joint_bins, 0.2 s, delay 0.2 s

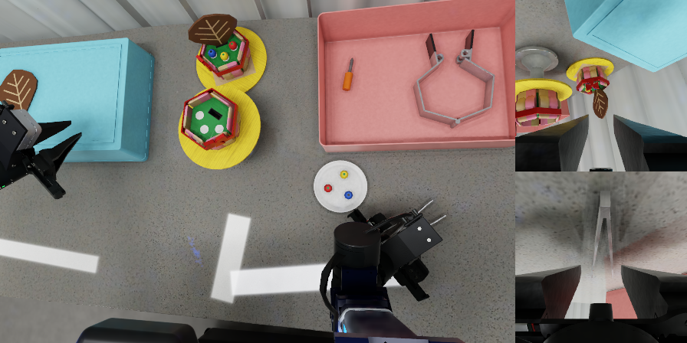R joints 1 119 27 34 36 43, 304 -331 27, 42 -54 -73, 79 62 -1, 45. L joints 8 103 61 -6 34 46, 454 217 213, 62 -47 -63, 71 68 18, 25. Camera 322 -210 726, 13 21 -97, 3 -98 -21

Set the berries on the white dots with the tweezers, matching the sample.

128 135 129 134 128 128 139 128 128 128 128 128 128 80
